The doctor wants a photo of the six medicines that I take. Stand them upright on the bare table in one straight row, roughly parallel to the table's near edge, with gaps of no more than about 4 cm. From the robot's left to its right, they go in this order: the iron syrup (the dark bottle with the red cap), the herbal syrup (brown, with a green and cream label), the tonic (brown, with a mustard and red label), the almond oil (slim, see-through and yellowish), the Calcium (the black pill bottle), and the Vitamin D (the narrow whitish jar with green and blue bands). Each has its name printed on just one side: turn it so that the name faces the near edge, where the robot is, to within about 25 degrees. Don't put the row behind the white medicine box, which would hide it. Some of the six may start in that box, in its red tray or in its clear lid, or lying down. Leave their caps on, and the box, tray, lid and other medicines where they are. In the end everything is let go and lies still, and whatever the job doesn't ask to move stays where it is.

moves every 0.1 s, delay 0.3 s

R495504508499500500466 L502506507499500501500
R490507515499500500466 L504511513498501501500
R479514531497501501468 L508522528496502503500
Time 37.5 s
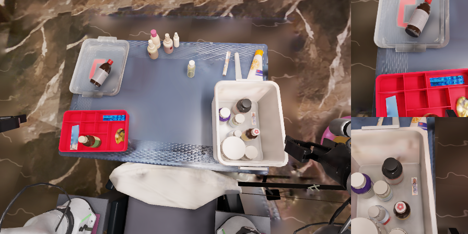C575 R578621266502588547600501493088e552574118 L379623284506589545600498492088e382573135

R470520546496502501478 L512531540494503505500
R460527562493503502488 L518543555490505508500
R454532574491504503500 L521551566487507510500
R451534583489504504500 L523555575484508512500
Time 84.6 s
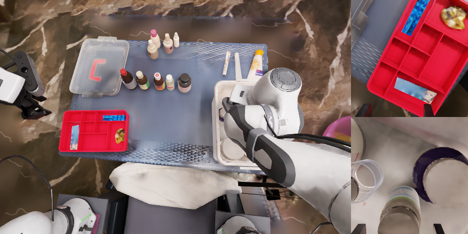C575 R561689296501600499463501593065e561550203 L387641296500600500547500412052e406551180

R502502498
R502500498
R502500498500500500460
R502500498500500500460
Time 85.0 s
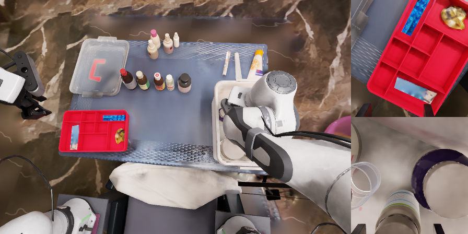C575 R561692296500600499463501593065e562551206 L387641296500600500547500412052e406551180

R502500498500500500460
R502500498500500500460
R501500498500500500460
R501500498500500500460
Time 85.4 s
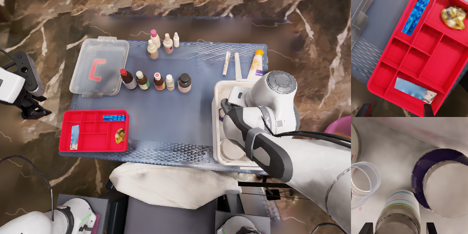C575 R561692296500600499463501593043e562551206 L387641296500600500547500412052e406551180

R501500498500500500460
R501500498500500500460
hold
R500500498
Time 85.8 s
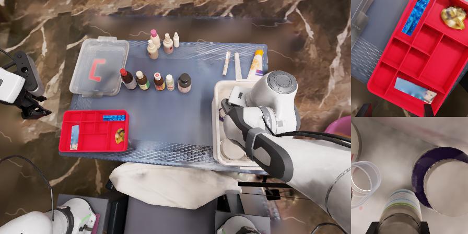C575 R561692296500600499464501593041e562551206 L387641296500600500547500412052e406551180

R499500498
hold
R499490498
R499481498
R499462499500504500490
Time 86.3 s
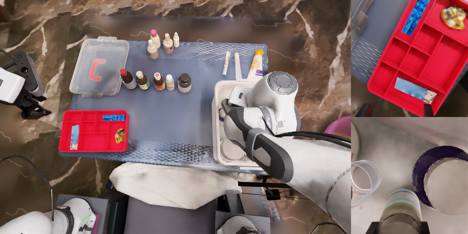C575 R561692296500600499464501593041e561551205 L387641296500600500547500412052e406551180

R498443499500507500490
R495421501499513500490
R492406504499517500490
R486398511500523501490
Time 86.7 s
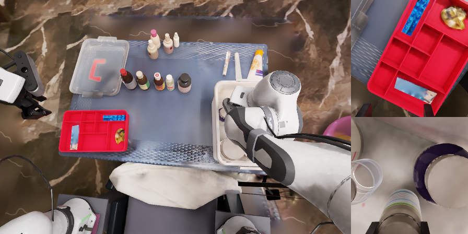C575 R562687296501600500466500594041e560549201 L387641296500600500547500412052e406551180

R481397516500526501490
R471404526499530501490
R464413535498532502490
R452432550498533503490
